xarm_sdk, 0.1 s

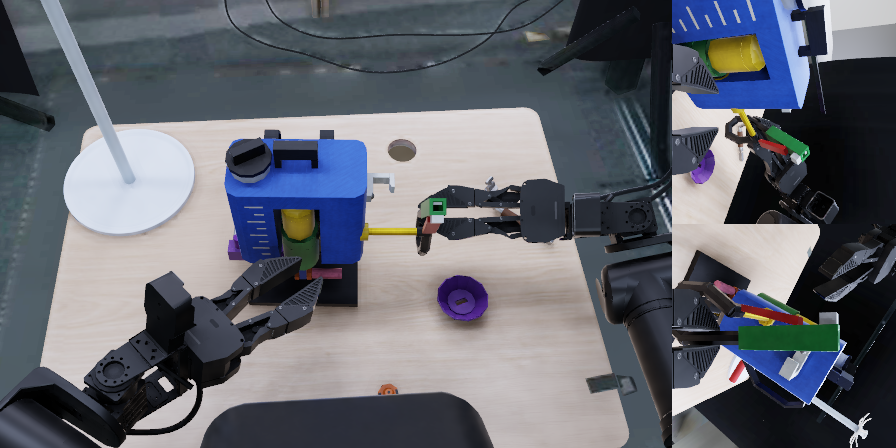R 513 -153 143, 19 95 -23, 87 -5 50, 13. L 400 20 185, 63 -73 -26, -76 -65 0, 33. Camera 19 0 906, 54 -3 -84, -5 -100 0
right.set_servo_cartesian([512.6, -152.9, 143.2, 114.8, -56.9, 147.7])
right.set_gripper_position(103)
left.set_servo_cartesian([400.1, 19.8, 184.6, -179.5, -74.8, -49.7])
left.set_gripper_position(259)

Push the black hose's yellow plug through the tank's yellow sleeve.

right.set_servo_cartesian([511.9, -143.5, 144.0, 114.1, -57.0, 148.4])
right.set_gripper_position(0)
left.set_servo_cartesian([400.2, 19.9, 184.6, -179.5, -74.9, -49.8])
left.set_gripper_position(260)
